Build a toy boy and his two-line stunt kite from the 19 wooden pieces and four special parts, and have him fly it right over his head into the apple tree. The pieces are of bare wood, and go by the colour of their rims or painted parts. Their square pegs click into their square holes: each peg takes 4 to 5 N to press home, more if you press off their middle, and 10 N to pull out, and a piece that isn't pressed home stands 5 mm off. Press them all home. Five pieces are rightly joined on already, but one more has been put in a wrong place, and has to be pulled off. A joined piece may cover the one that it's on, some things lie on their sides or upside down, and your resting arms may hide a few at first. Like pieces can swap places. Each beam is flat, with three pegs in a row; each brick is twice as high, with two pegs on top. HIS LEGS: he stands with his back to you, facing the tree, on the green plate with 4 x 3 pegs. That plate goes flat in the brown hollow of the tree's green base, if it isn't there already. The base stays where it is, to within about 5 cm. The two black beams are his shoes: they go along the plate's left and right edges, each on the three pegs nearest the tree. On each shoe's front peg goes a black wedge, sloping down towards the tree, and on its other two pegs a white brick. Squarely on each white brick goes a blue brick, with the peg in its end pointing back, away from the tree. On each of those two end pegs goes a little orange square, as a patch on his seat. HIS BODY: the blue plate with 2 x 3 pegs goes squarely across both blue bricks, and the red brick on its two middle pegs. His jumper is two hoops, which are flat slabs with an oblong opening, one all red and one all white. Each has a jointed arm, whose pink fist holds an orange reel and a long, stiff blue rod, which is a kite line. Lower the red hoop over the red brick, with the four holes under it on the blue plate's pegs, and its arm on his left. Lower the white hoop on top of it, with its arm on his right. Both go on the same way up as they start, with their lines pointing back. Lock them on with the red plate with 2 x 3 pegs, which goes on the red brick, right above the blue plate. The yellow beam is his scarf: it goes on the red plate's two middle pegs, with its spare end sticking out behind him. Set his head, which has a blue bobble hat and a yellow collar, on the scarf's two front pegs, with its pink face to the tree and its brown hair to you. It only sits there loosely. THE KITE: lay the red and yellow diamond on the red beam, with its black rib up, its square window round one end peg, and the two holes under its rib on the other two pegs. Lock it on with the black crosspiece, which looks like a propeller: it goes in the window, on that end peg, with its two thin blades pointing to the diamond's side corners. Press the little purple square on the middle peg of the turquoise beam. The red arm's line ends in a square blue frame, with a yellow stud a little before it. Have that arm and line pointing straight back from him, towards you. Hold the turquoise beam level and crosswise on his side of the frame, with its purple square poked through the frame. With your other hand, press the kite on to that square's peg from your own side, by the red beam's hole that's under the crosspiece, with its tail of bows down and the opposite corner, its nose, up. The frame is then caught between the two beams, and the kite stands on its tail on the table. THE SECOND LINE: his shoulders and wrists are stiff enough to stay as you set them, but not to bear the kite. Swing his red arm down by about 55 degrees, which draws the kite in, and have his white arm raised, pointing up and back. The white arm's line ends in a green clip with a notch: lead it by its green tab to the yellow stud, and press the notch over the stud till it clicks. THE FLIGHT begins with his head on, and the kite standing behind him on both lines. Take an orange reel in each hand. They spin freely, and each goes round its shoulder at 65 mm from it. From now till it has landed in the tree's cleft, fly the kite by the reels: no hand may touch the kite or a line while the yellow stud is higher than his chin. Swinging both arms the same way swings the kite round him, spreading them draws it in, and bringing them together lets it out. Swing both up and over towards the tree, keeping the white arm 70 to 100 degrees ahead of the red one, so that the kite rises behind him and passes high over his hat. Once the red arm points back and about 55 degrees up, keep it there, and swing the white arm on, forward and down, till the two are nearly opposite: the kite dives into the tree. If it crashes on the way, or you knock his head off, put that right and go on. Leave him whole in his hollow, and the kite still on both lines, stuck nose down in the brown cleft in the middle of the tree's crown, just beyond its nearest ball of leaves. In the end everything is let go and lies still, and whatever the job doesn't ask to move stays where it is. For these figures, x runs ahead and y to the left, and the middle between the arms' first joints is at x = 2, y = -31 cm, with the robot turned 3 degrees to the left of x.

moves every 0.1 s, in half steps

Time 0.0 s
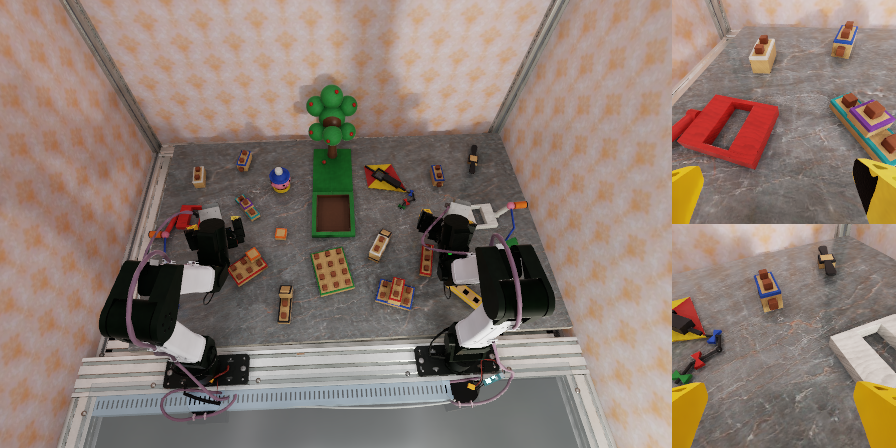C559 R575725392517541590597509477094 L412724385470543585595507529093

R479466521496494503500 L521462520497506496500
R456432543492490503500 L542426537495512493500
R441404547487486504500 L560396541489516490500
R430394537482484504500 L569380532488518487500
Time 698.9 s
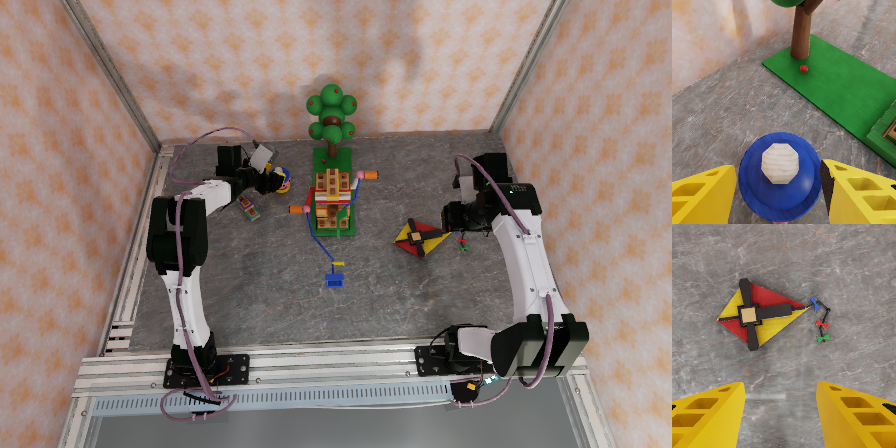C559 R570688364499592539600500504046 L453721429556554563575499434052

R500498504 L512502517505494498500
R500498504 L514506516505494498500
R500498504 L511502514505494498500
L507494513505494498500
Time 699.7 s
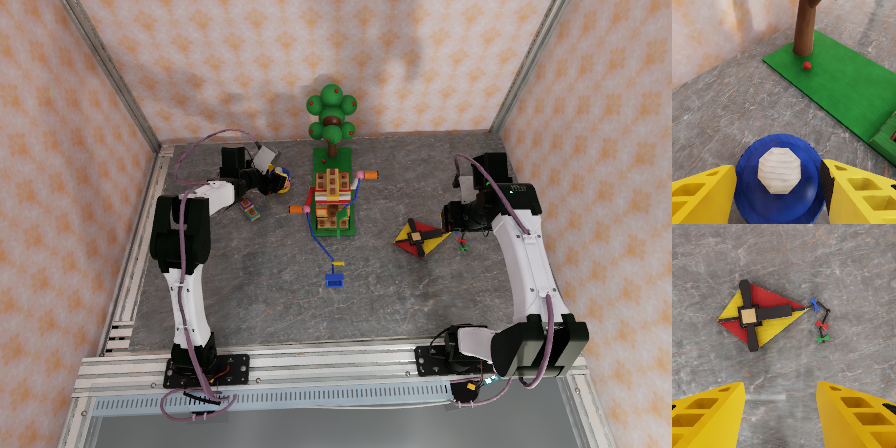C559 R570688364499592539600500504046 L455723430555554564576499435052

L506488510506496496500
L504490509505496498500
L504490509505498498500
L504490509505498498500
L505490507505498498500
L505490507505498498500
L505490507505498498500
L505490507505498498500
L505490507505498498500
L505490507505498498500
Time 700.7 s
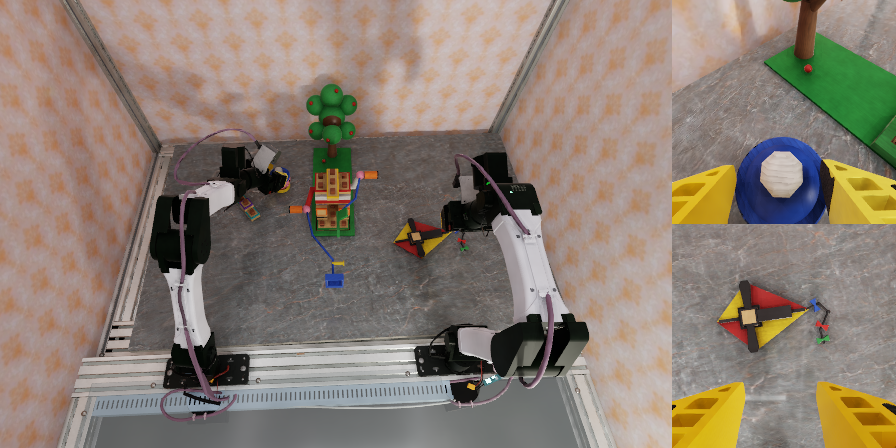C559 R570688364499592539600500504046 L455723431554553565577500436052

L504494504
L503496504
hold
hold
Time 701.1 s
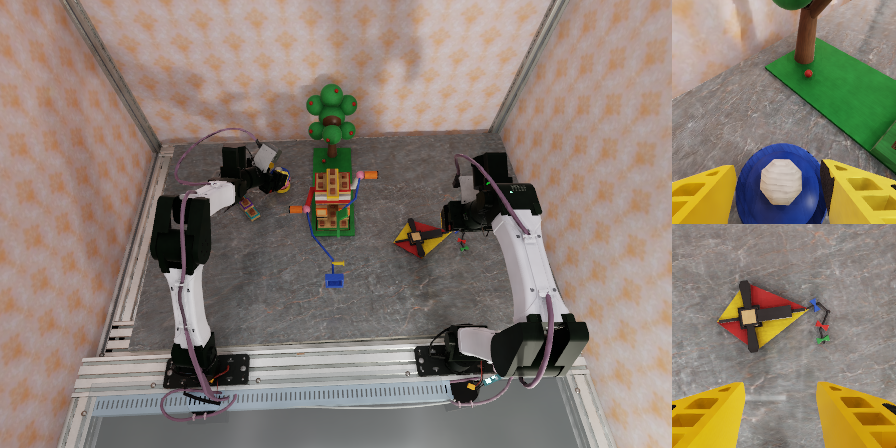C559 R570688364499592539600500504046 L455722431555552566577500436052

hold
L500500500500498500460
L500500500500498500460
L500502500500500500468
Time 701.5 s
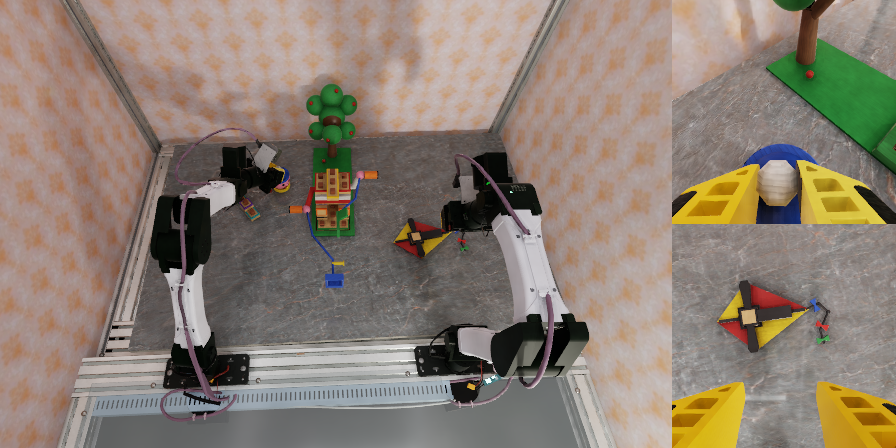C559 R570688364499592539600500504046 L455722431554552566577501436022

L500502500500500500479
L501502498500500500479
L501502498500500500479
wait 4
L499454502503498499490
L498408504505494498490
L493384496499484497490
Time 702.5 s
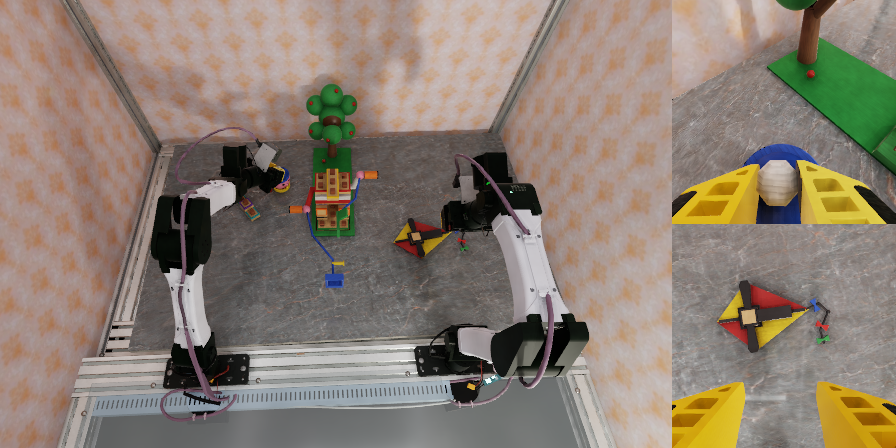C559 R570688364499592539600500504046 L455721432553554566578500438022

L488364487494474495490
L481346475492464494490
L475342465490458493490
L468356457487454494490
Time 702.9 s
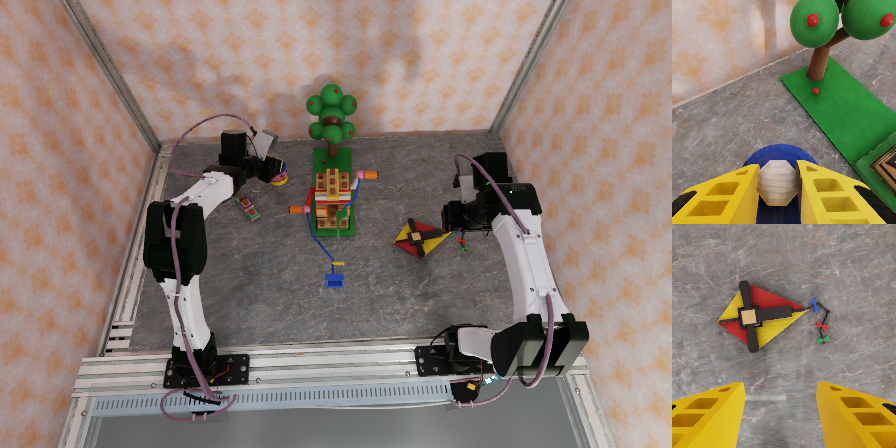C559 R570688364499592539600500504046 L454709430545557569586495449022

L461374449483452494490
L457416447479450494490
L455448446478448496490
L455474446478448496490
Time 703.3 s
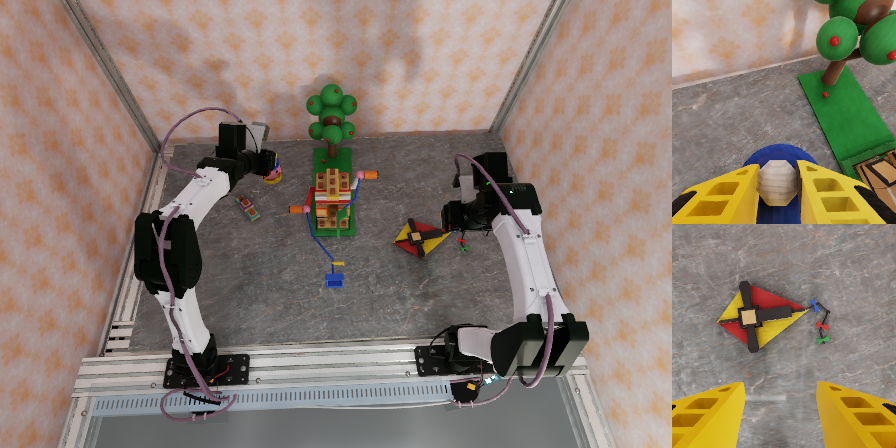C559 R570688364499592540600500504046 L450699424528564571595488473022

L453486446479448498490
L450488444480446499490
L446488442484444501490
L445486439486444502490
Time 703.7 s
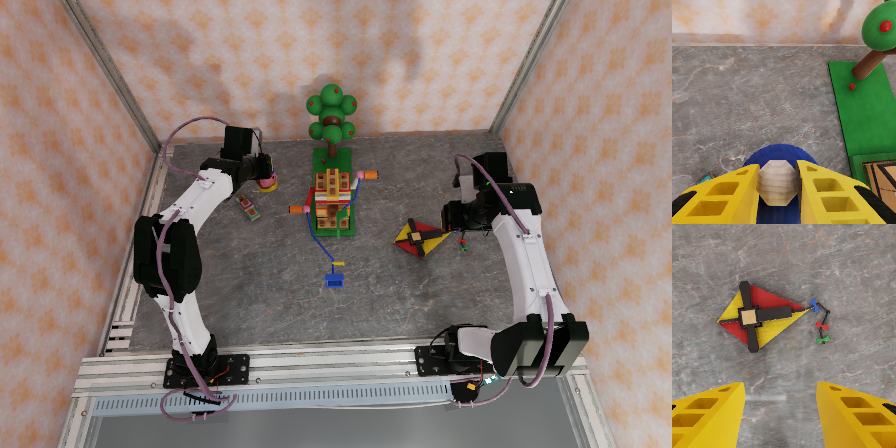C559 R570688364499592540600500504046 L446702420514571569599486494022

L444484437487444503490
L441480435491442504490
L438478431495442506490
L435476429496442507490
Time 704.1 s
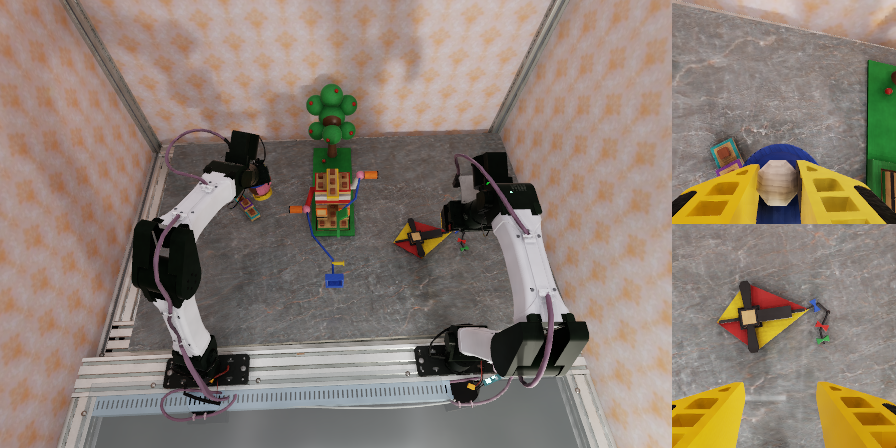C559 R570688364499592540600500504046 L440704413494575565597488523022

L433474429497440510490
L431468428501440512490
L431466423504440515490
L428464420505442516490
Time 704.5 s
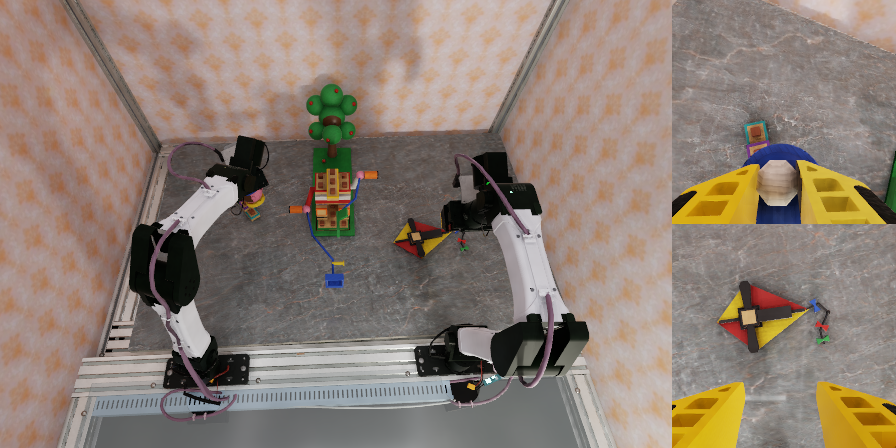C559 R570688364499592540600500504046 L434704406475575561588491547022

L427460419509442518490
L427474423509442522490
L427492426509444527490
L433520433507446530490
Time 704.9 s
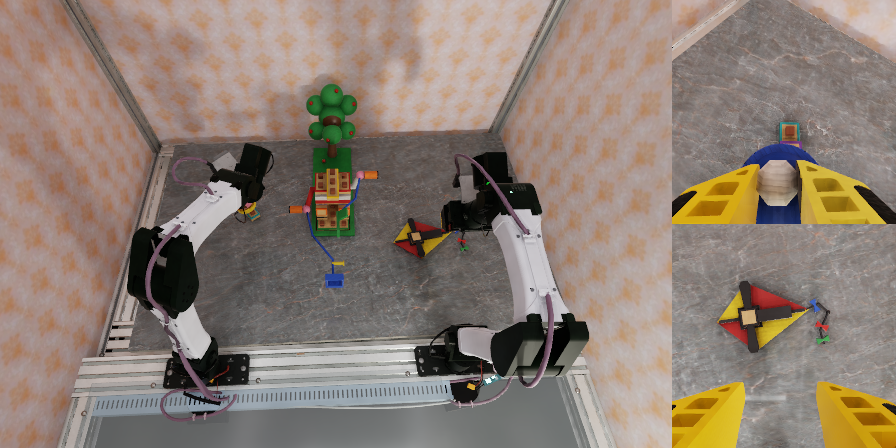C559 R570688364499592540600500504046 L429704400458571557576493565022

L436534439507452530490
L444532450505460530490
L450536457505466530490
L455532464506470528490
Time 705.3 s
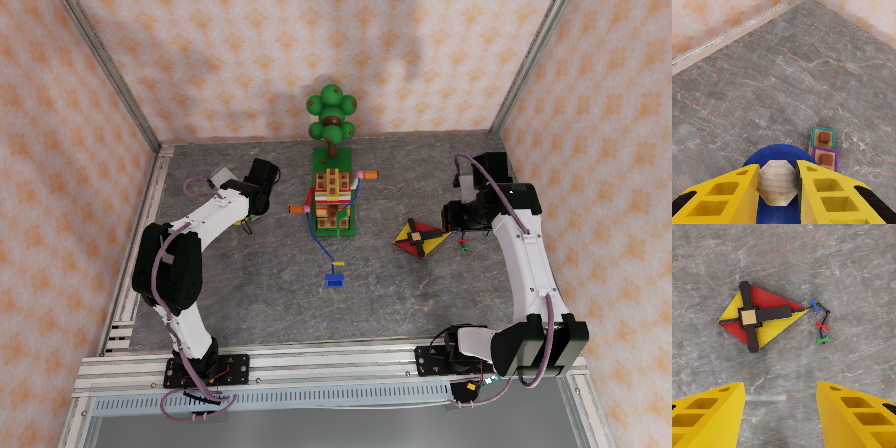C559 R570688364499592540600500504046 L424711394441564549562497578022

L461524467509474527490
L465514471508478524490
L470502476507484521490
L470500479504488520490
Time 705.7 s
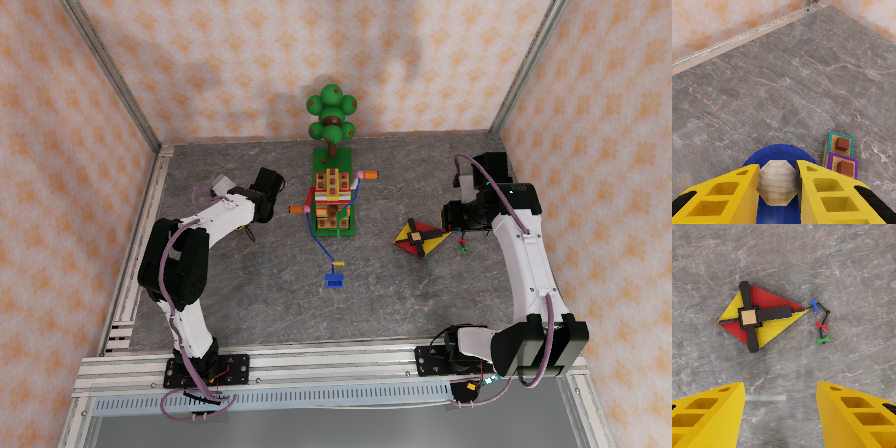C559 R570688364499592540600500504046 L422715392434559547556496583022

L472504479502490519490
L475508479497490519490
L476512477497492519490
L476512477496492518490
